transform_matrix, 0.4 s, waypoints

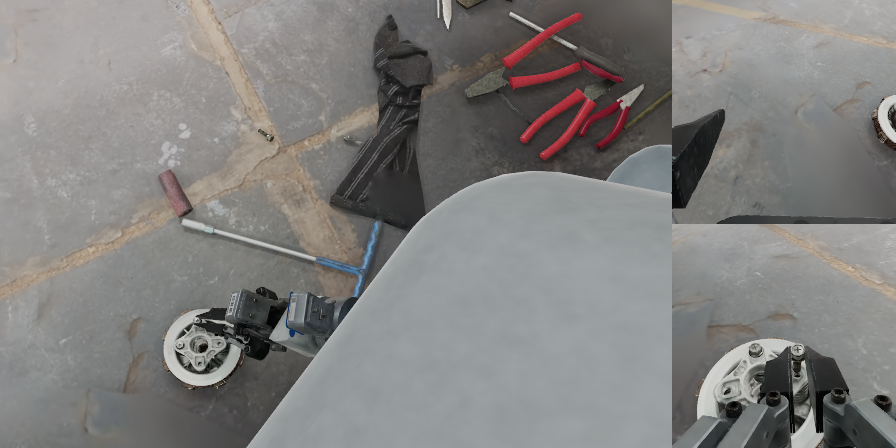R 374 -43 80, 76 40 -52, 46 -89 0, 10. L 295 202 237, 80 -14 -58, -16 -99 1, 101. Camera 88 28 1203, 19 -25 -95, -80 -61 0
right matrix: 0.460 0.463 0.758 0.374 0.240 -0.886 0.396 -0.043 0.855 -0.001 -0.518 0.080; gripper: 0.010
left matrix: 0.574 -0.165 0.802 0.295 -0.089 -0.986 -0.139 0.202 0.814 0.008 -0.580 0.237; gripper: 0.101

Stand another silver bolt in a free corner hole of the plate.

right matrix: 0.459 0.467 0.756 0.374 0.245 -0.884 0.398 -0.044 0.854 0.003 -0.520 0.071; gripper: 0.000
